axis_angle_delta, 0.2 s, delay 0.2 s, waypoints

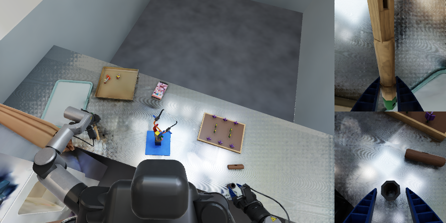R 96 -436 67, 66 25 -71, 35 -93 0, 47. L 481 435 54, 25 11 -96, -41 91 0, 24. Camera 30 -36 1193, 43 -1 -90, 1 -100 2

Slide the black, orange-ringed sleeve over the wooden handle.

right position: 0.7 0.4 -0.8; rotation: 0.09 -0.03 1.00 0.2; gripper: 4.6
left position: 0.0 0.0 0.0; rotation: 0.58 0.68 -0.45 0.2; gripper: 0.0
